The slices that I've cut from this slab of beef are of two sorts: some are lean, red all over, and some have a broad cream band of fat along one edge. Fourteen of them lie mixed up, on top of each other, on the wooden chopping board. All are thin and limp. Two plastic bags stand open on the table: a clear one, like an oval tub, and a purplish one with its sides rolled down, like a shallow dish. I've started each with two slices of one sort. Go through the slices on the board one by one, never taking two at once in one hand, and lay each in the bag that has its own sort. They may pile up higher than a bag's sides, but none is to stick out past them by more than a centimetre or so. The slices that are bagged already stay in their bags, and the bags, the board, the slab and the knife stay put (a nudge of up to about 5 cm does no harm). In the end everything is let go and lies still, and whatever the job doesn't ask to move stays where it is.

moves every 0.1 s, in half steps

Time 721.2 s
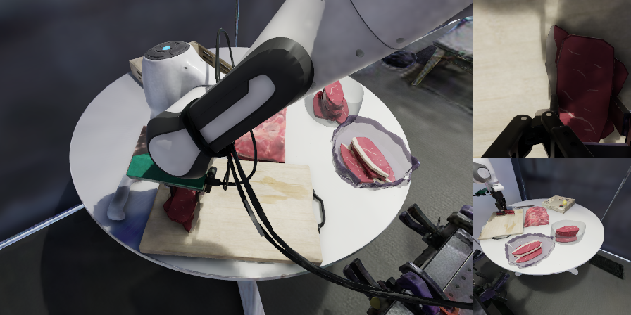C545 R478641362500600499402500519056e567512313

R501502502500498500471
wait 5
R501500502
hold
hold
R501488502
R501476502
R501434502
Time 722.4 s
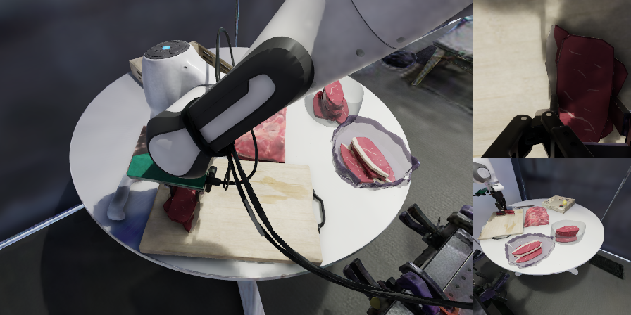C545 R478641362500600499402500518056e567512313

R503392501
R516360509
R534344514
R559354530
R579372545498500494490
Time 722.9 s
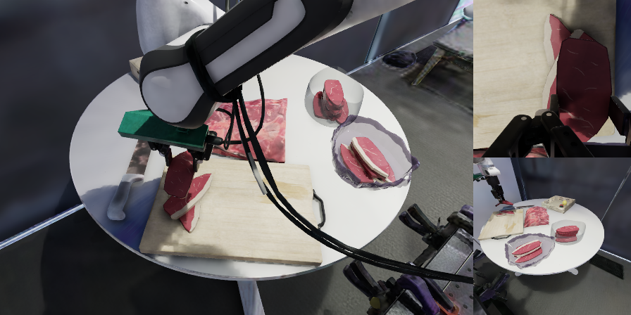C545 R479618366498600500402498518056e574501311

R591412555498500494490
R596444558498498494490
R590466553498498494490
R587482550498498494490
R581486550498498494490
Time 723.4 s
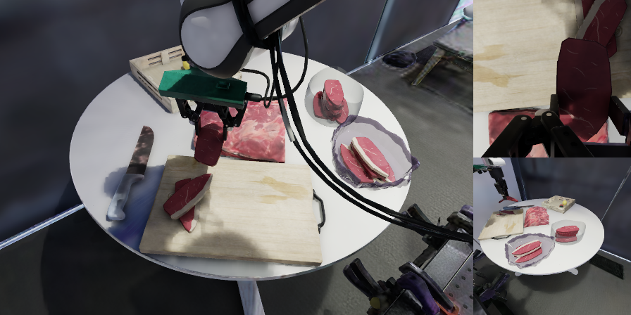C545 R494609379499600500401499517056e583493314

R578488554
R575488557
R575488559499498498490
R571488558
R571486560500496500490
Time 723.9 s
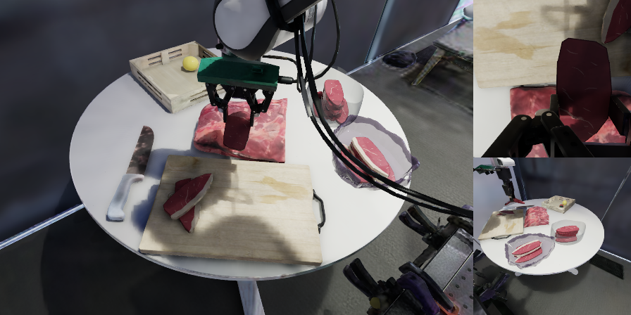C545 R508609391501600499401501516056e587490317

R570486561
R568486561
R566488562
R566488562
R563490561499498503490
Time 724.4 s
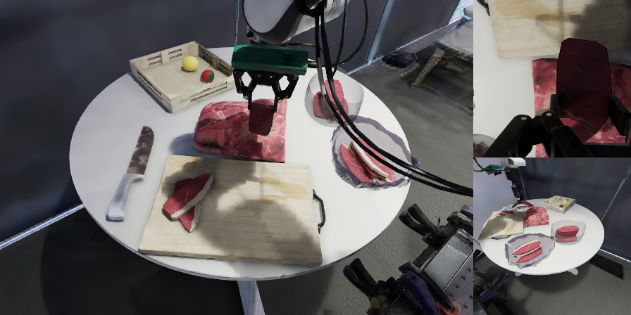C545 R522609403502600500401502514056e591489321

R563490561
R561488561
R559488560499498504490
R559490560
R558490563
